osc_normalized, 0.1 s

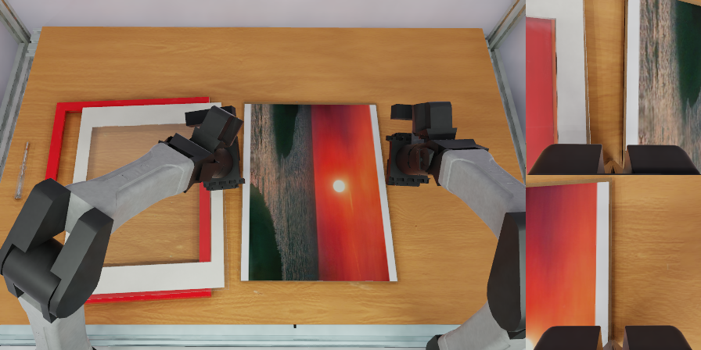R 365 -273 19, 42 10 -90, 0 -99 -11, 0. L 357 50 14, 39 -24 -89, 1 -97 26, 0. Camera 18 5 843, 40 -1 -92, 0 -100 2

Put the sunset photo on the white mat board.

[-0.001, 0.011, 0.000, 0.000, 0.000, 0.000, 0.95, 0.000, 0.000, 0.000, 0.000, 0.000, 0.000, 1.00]
